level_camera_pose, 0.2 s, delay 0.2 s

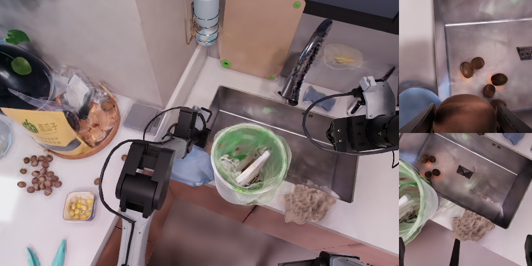R 325 527 265, -4 89 45, 99 -2 12, 98. L -8 896 459, 36 75 55, 88 -8 -46, 48. Camera 842, -2 89 45, 100 2 0
R581632316496589545599498512098 L498724365536575555588492454048

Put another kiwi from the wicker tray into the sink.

L508727373546571553575501433046
